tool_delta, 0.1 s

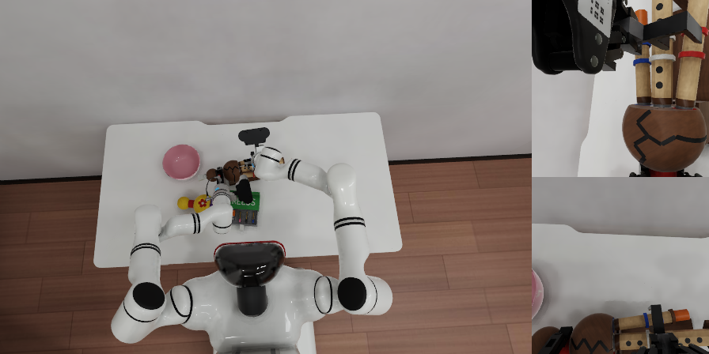R -42 1146 419, -14 93 34, 97 7 22, 13. L -175 1212 392, -14 71 69, 15 70 -70, 30. Camera 1300, 0 95 30, 100 0 0

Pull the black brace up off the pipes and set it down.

R495509492499500502487 L500500500500500500470
